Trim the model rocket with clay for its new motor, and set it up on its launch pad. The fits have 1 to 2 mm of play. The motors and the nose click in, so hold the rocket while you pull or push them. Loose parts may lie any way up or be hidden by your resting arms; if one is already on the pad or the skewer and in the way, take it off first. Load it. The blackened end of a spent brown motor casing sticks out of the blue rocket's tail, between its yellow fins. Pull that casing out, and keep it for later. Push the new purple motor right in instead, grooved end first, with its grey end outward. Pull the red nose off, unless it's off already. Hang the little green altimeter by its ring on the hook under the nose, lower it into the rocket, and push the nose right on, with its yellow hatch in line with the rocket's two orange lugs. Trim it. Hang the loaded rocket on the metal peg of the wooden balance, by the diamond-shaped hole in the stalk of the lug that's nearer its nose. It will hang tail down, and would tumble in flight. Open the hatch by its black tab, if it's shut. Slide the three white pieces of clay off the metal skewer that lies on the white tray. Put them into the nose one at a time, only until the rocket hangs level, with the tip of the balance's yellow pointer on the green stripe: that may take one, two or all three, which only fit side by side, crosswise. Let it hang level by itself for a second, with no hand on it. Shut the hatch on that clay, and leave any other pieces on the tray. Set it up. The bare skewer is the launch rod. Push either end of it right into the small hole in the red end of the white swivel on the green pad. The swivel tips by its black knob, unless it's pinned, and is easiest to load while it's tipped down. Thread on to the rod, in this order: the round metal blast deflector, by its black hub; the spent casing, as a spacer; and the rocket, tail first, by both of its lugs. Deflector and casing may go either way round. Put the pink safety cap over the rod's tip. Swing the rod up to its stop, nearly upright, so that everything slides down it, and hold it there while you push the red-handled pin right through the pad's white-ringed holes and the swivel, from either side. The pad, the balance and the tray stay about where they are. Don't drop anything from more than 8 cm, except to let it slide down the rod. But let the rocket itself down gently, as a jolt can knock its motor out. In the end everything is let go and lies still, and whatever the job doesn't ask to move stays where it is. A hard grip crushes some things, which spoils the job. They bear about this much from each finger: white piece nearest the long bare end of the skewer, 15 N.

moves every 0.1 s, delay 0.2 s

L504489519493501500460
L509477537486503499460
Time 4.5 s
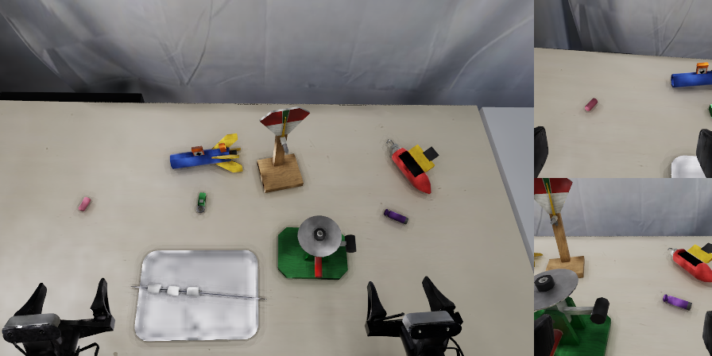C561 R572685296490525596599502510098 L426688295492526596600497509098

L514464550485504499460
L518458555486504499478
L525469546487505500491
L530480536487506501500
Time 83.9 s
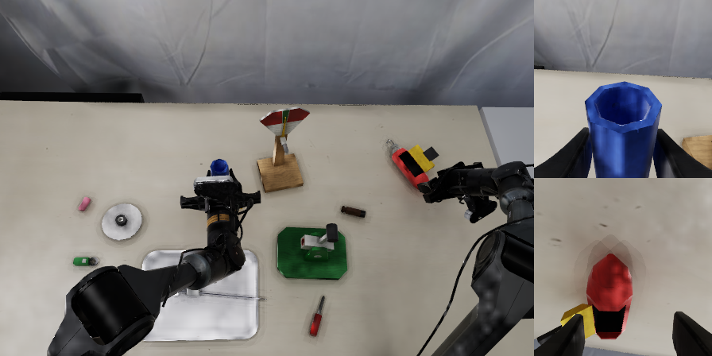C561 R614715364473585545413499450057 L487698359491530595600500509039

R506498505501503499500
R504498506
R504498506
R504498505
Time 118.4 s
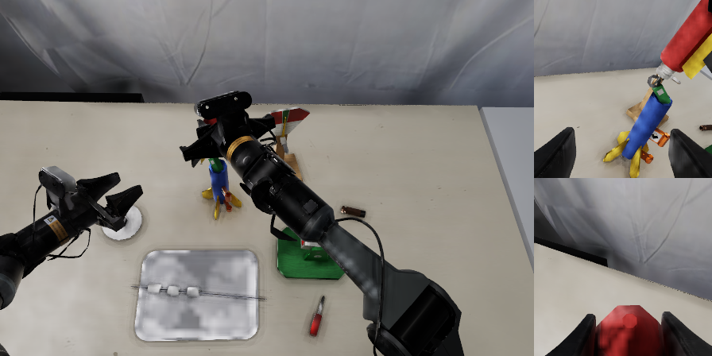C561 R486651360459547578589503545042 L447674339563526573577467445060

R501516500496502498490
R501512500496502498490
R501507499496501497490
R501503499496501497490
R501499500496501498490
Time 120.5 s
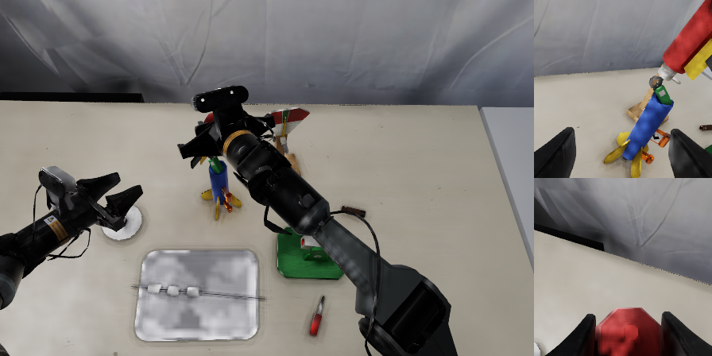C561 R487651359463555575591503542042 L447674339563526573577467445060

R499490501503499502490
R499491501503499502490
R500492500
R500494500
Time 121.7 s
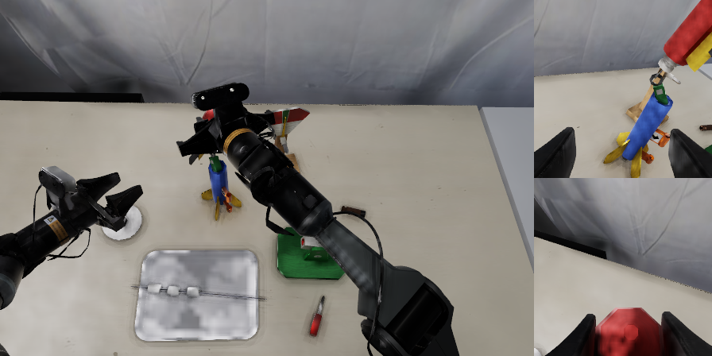C561 R486648359461552576590503544042 L447674339563526573577467445060

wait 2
R500500499499499499490
R499500498498498498490
R499500498497497498490
R500500498496497498490
R500501497496497498490
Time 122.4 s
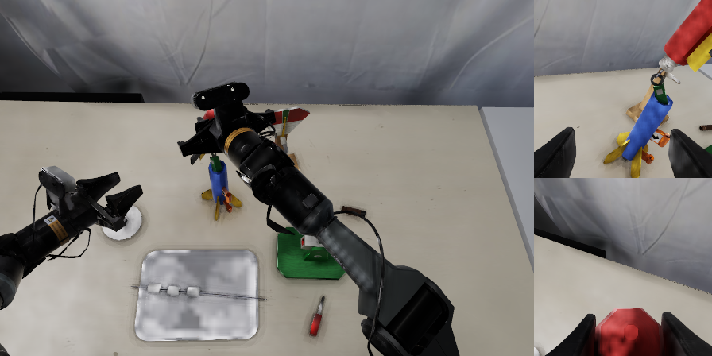C561 R486648359461553575589502545042 L447674339563526573577467445060

R500502497495497497490
R499502497495497497490
R499502497495497497490
R499503496495497498490
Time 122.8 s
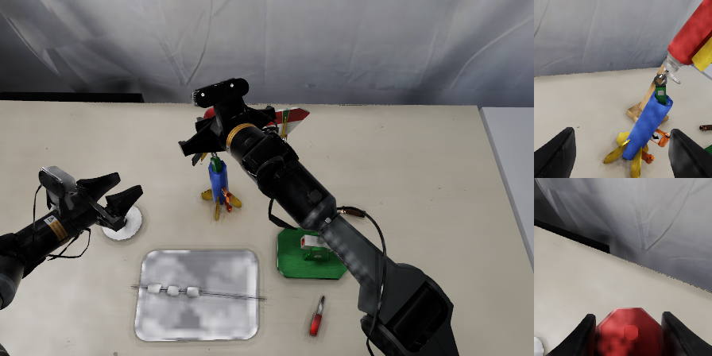C561 R486647358459556572587501549042 L447674339563526573577467445060

R500502496496497498490
R500502497496497498490
R499502497496497497490
R499502497495496497490
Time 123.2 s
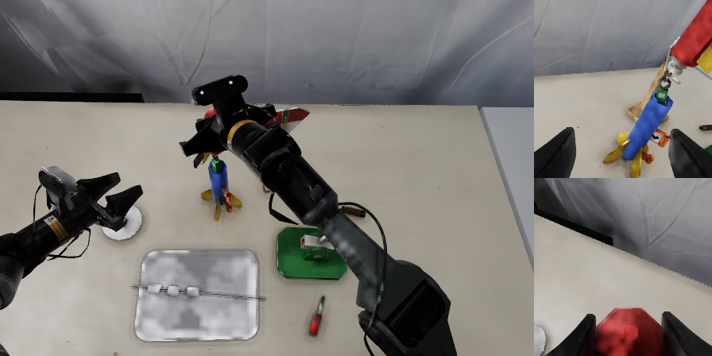C561 R487647357458559569586500551042 L447674339563526573577467445060

R499502496495496497490
R499502496496497498490
R499502497497499499490
R499502498
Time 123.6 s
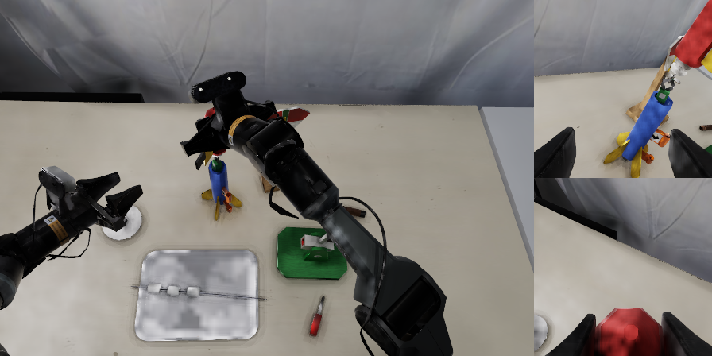C561 R487647357458562566584500555042 L447674339563526573577467445060

R499502498
R499502498
hold
hold
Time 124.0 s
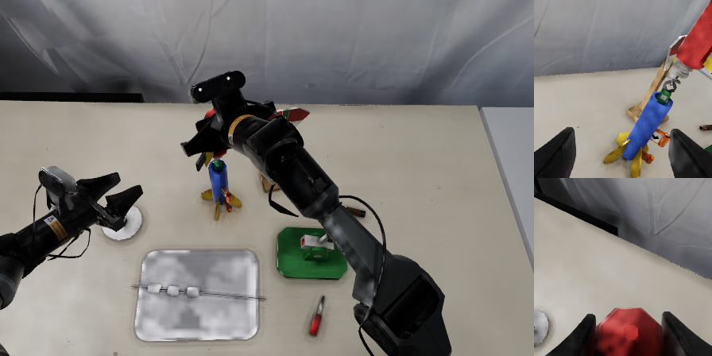C561 R486647357458564565584500555042 L447674339563526573577467445060

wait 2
R498503501
R498506502499499499490
R497509502
R497509502498499499490
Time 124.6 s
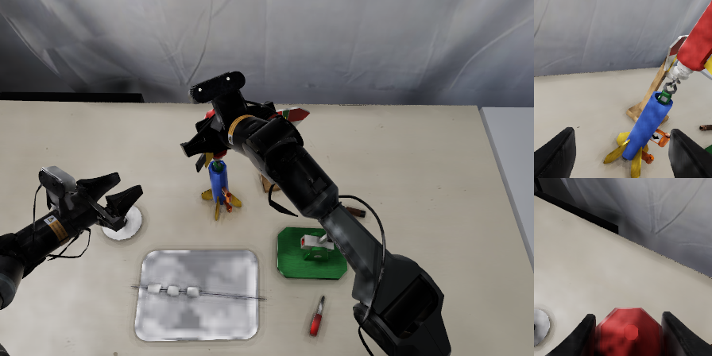C561 R486648357458564564584500555042 L447674339563526573577467445060

R498510502
R498510503498499498490
R499511503
R499512503498500498490
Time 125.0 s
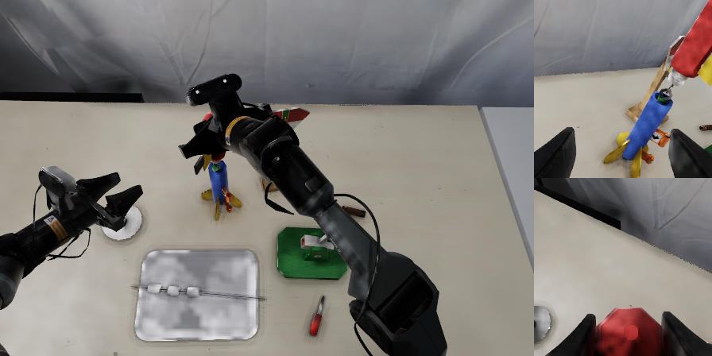C561 R485651357458566562583501555042 L447674339563526573577467445060

R500511503
R500511503
R500509502499500499490
R500510502499500499490
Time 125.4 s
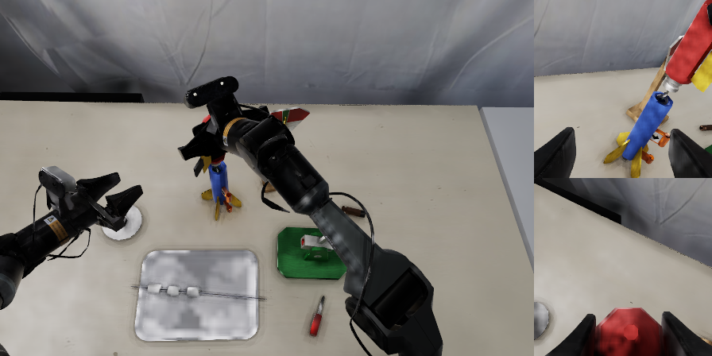C561 R485654358459568561583501556042 L447674339563526573577467445060

R500511503498500499490
R500510503
R500508502
R501504502
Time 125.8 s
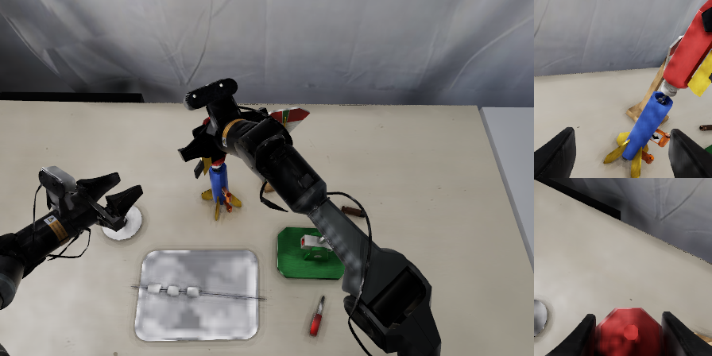C561 R484657358459569560583501556042 L447674339563526573577467445060

R501502501
R501502501
R501502501
R501502501
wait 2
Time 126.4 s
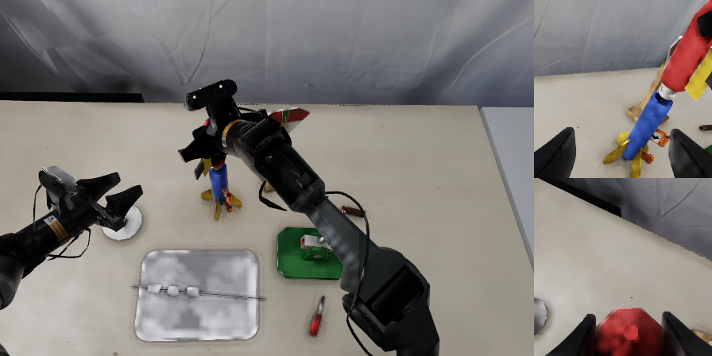C561 R484658358460570559583501556042 L447674339563526573577467445060

hold
hold
hold
hold
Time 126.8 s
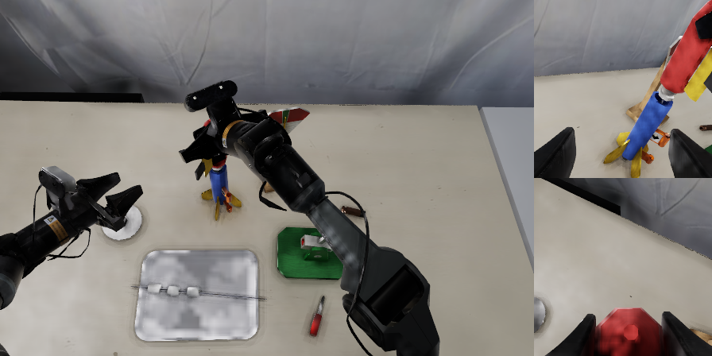C561 R484658358460570559583501556042 L447674339563526573577467445060

hold
R501502500
R501505500501501500490
R501506500
R500505500
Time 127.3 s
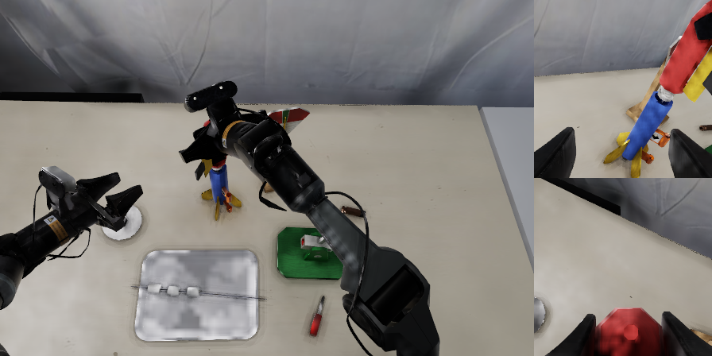C561 R485660359460570559583501556042 L447674339563526573577467445060

R500504500
R500504499
R500502499
hold
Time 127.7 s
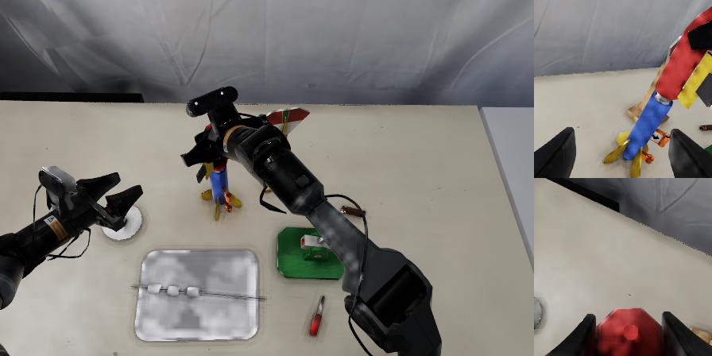C561 R485663359460570559583501555042 L447674339563526573577467445060

R499498499
R499498499
R499498499
R500498499
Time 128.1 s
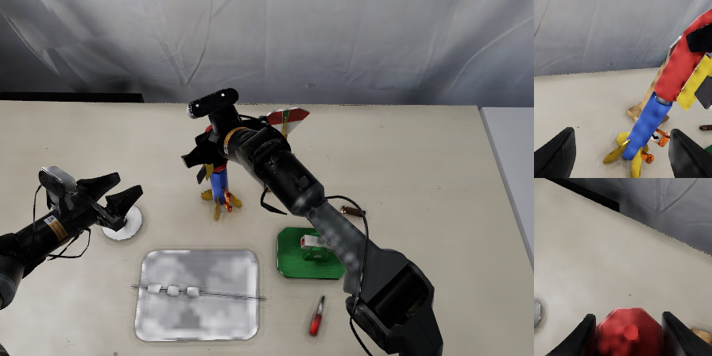C561 R485663359460569560583501555042 L447674339563526573577467445060

hold
hold
hold
R500503499499500499490
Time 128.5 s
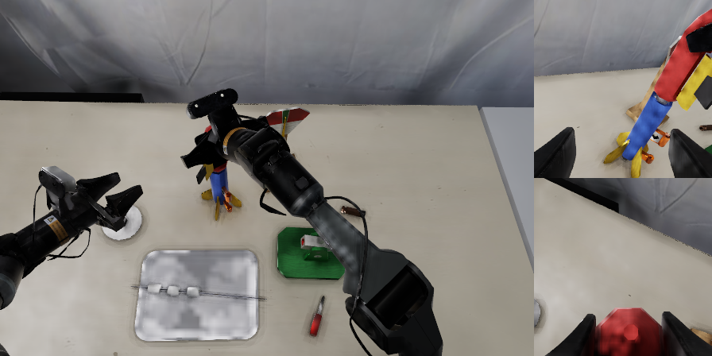C561 R485662359460569560583500555042 L447674339563526573577467445060

R501508499
R501512498
R501515498498500499490
R501517499497500498490
R501520499496500497490
R501521499496500497490
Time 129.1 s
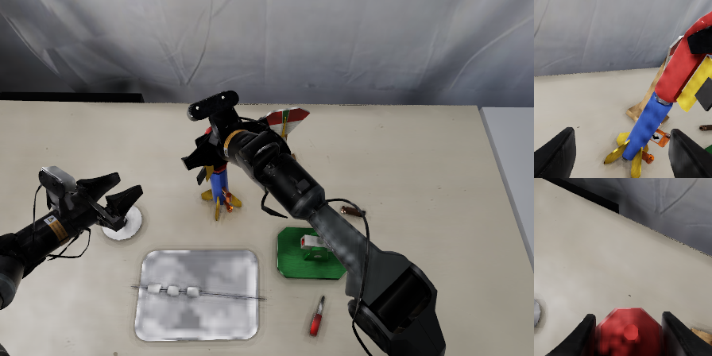C561 R485663358460568561583500555042 L447674339563526573577467445060

R501520499496500497490
R501519499496500497490
R502518499496500497490
R502518499496500497490
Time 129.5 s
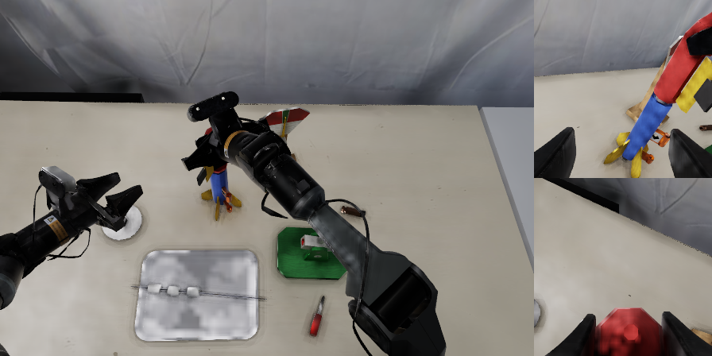C561 R485663358460568561583500555042 L447674339563526573577467445060

R501515499497500498490
R500511500498500499490
R500506501499500500490
R499501501500500500490
hold
